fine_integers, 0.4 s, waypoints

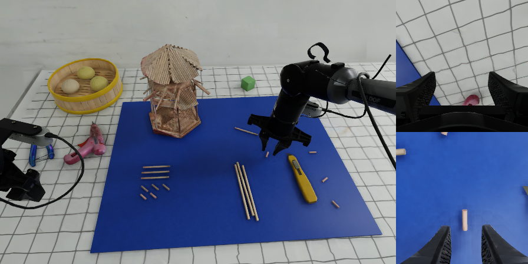R 407 -136 40, 2 5 -100, -47 -88 -6, 22. L 269 396 107, 11 -5 -99, 31 95 -2, 70. Camera 27 60 535, 66 -2 -75, -3 -100 0
40668,-13586,4034,-29917,7560,-87,2153,26884,39646,10682,4792,29887,-561,6978

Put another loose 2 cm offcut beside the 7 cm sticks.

40862,-13465,1803,-30955,7728,-1780,2208,26883,39645,10682,4808,29899,-533,6964
